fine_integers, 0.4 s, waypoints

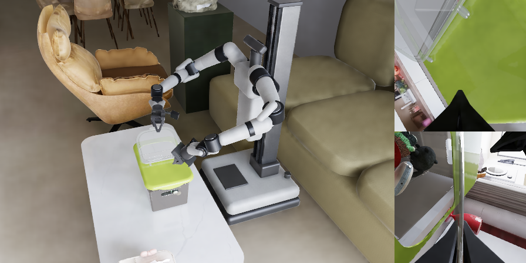R 517 29 287, 25 85 -46, 2 47 88, 5. L 510 262 259, 44 -47 -76, -52 56 -65, 0. Camera 870 1480 1294, -30 -77 -56, -93 36 0
51734,2862,28719,2202,25125,15102,496,51004,26219,25923,-10011,25421,-9317,0

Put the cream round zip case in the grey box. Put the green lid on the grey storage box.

51988,3645,28891,1971,25147,15124,0,51004,26219,25923,-10013,25421,-9327,0
